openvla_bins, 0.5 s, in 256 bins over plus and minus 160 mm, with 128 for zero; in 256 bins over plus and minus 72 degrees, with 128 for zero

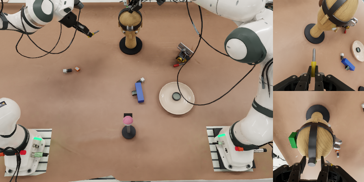R -29 -427 1032, -50 35 79, -1 91 -41, 40. L -254 -304 1080, 56 34 76, 65 39 -65, 13. Camera 1072, 1 -42 -91

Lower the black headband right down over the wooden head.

128 128 128 128 128 128 116 128 128 128 128 128 128 1
